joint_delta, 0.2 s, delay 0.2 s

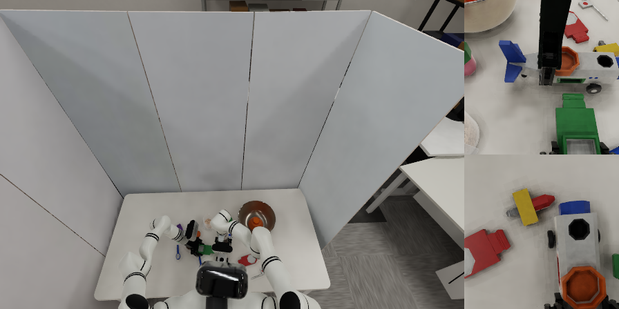R joints 82 121 -126 -28 -117 -73 56, 366 -22 45, 2 -1 -100, 16 99 -1, 46. L joints -45 -106 99 39 108 76 -84, 345 103 36, -9 -51 -85, -99 15 1, 50. Camera -84 -34 1295, 66 -4 -75, -4 -100 1

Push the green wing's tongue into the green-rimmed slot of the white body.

R504512502525500513489481 L495487503492504488499483
